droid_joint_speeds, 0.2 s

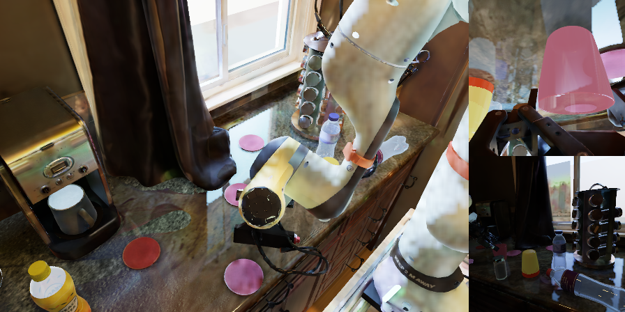R joints 12 2 21 -157 -76 131 152, 368 89 80, 43 -55 -71, 79 61 0, 76. Camera -7 548 749, 55 -50 -66, -67 -74 0

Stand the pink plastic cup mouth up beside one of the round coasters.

[-0.01, 0.01, 0.01, 0.00, 0.00, 0.02, 0.00, 0.59]
